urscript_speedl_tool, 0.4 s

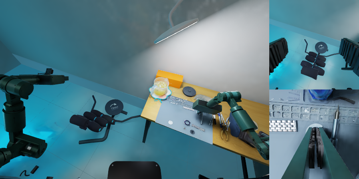R 505 814 447, 7 97 22, 95 1 -33, 4. L -446 490 494, 2 67 74, 100 0 -3, 80. Base. Camera 830, 0 77 64, 100 0 0

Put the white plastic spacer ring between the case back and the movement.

speedl(in_tool([-0.012, -0.014, -0.003, 0.00, 0.00, -0.01]), a=5) # right
rq_move(245) # right
speedl(in_tool([0.000, 0.000, 0.000, 0.00, 0.00, 0.00]), a=5) # left
rq_move(0) # left
set_base([0.000, 0.000, 0.000])
